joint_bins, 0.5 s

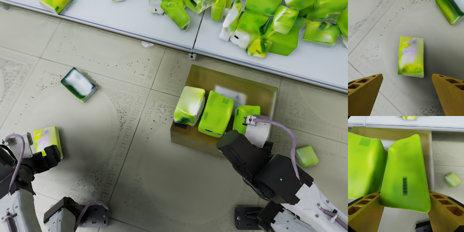R joints 46 63 60 -66 32 51, 221 -208 218, 60 -14 -79, -20 -98 1, 69. L joints 43 51 28 -35 10 19, 187 448 99, 50 24 -83, 37 -93 -5, 93. Camera 64 -10 891, 32 1 -95, 1 -100 0

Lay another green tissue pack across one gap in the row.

128 128 128 128 128 128 79 128 134 121 138 128 128 255
